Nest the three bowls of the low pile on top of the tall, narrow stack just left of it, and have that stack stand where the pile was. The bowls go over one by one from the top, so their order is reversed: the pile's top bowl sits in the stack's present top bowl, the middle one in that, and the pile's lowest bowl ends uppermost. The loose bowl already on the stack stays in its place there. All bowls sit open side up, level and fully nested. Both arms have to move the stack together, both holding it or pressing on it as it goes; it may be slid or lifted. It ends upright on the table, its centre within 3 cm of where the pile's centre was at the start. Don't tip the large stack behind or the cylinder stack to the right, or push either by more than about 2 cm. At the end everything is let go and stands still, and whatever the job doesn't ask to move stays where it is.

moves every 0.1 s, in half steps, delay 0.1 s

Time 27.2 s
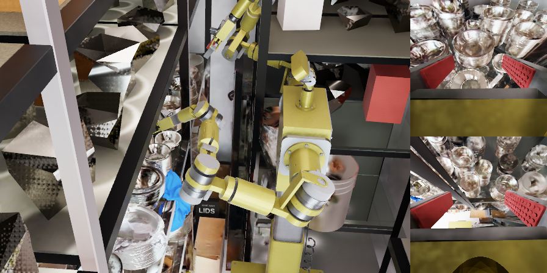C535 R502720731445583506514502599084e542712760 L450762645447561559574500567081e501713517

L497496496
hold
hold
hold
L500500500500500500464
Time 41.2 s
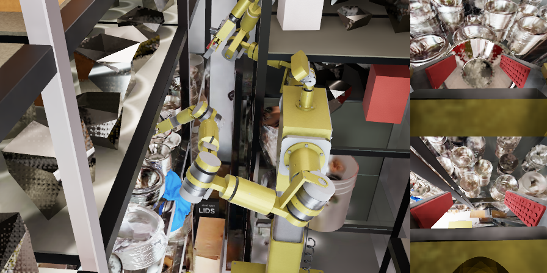C535 R502720731445583506514502599084e542712760 L450765643449564557575500567076e502711517

L497498496500498500507
L498498498500500500507
L500498500500500500507
L500500500500500500507
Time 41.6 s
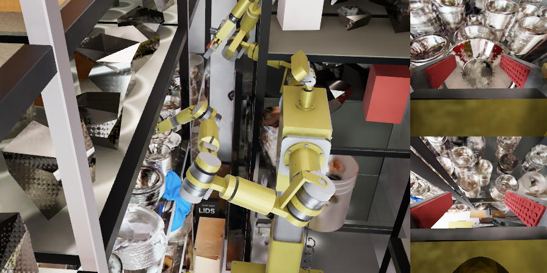C535 R502720731445583506514502599084e542712760 L450765643448564557574500567076e502711517

L500500500500500500507
L500500500500500500507
L499504496500500500507
L497510490500500500507
L496516486500500500507
L496522484500500500507
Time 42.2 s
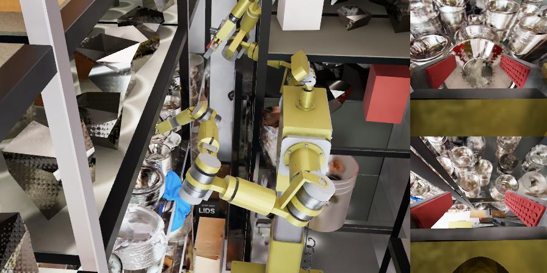C535 R502720731445583506514502599084e542712760 L449766641448564557574500567076e501712515

L496524488502500502507
L496526488502500502507
L499520492500500500507
L499518494500500500507
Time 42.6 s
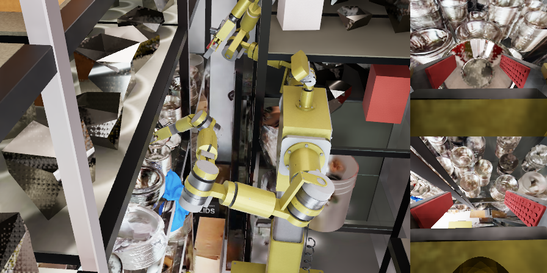C535 R502720731445583506514502599084e542712760 L448771639448563557574500567076e500715512

L499522496500500500507
L499522496500500500507
L499518496500500500507
L499518496500500500507
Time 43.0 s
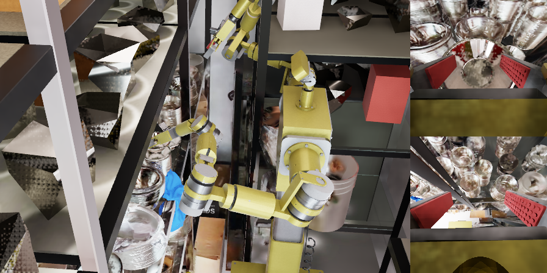C535 R502720731445583506514502599084e542712760 L448775638447563558574500567076e499718511

L500518498500500500506
L500516500500500500507
L500514500500500500507
L500512498500500500507
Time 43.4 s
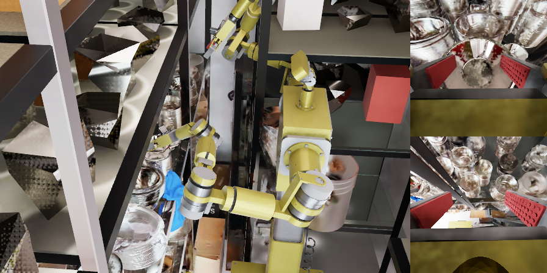C535 R502720731445583506514502599084e542712760 L448778638447562558574501567076e499720511

L500510500500500500507
L500510500500500500507
L500510500500500500507
L500510500500500500507
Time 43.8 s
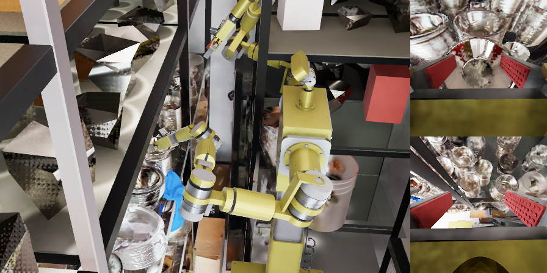C535 R502720731445583506514502599084e542712760 L448780638447562558574501567076e498721511

L500506500500500500507
L500506500500500500507
L500506500500500500507
L500506500500500500506
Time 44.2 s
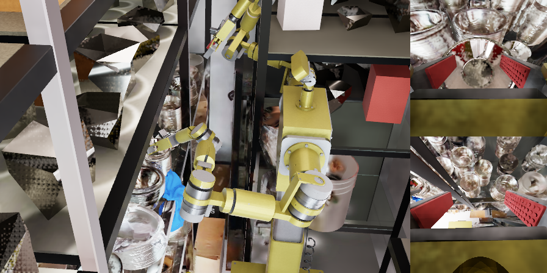C535 R502720731445583506514502599084e542712760 L448782638447562558574501567076e498722511

L500506500500500500507
L502506500500500500507
L500504500500500500507
L500504500500500500507
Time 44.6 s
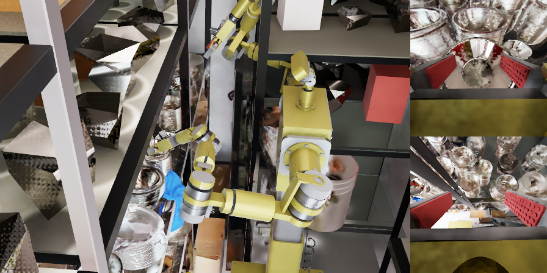C535 R502720731445583506514502599084e542712760 L448783638447562558574501567076e498723511

L500506500500500500506
L500504500500500500507
L500502500500500500507
L500504500500500500507
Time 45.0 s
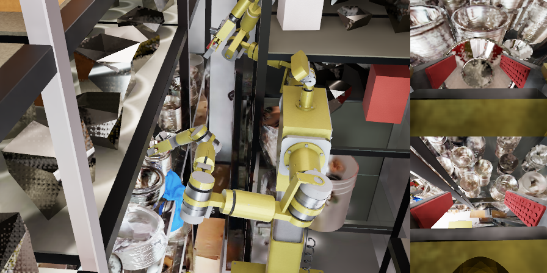C535 R502720731445583506514502599084e542712760 L448783638447562558574501567076e498724511

L500506500500500500507
L500504500500500500506
L500504500500500500507
L500504500500500500507
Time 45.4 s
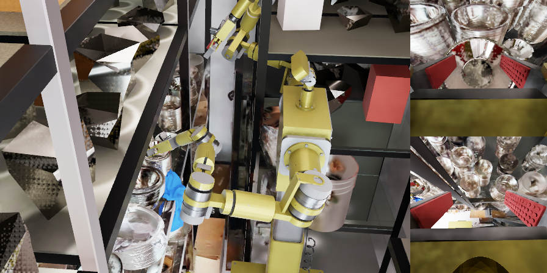C535 R502720731445583506514502599084e542712760 L448784638447562557574501567076e498724511

L500502500500500500506
L500500500500500500506
L500500500500500500507
L500502500500500500507
L500504500500500498507
L500504500500500498506
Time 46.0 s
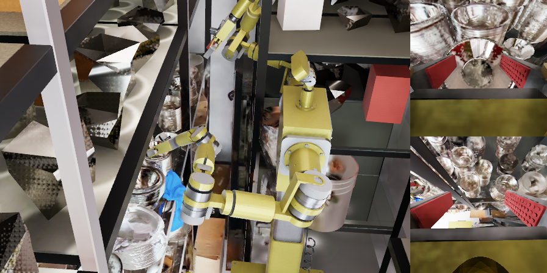C535 R502720731445583506514502599084e542712760 L448785638447563558574500567076e497725511

L500504500500500500506
L500506500500500500507
L502506500500500500507
L500504500500500500507
